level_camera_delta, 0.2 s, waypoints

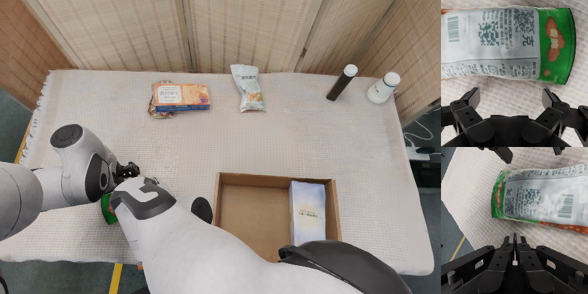R -250 805 85, -66 75 3, 67 56 49, 1. L -326 829 211, 2 100 -7, -94 0 -35, 85. Camera 858, 1 93 38, 100 -1 0

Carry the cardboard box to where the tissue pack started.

R490520504502501500499 L500516504500504500500
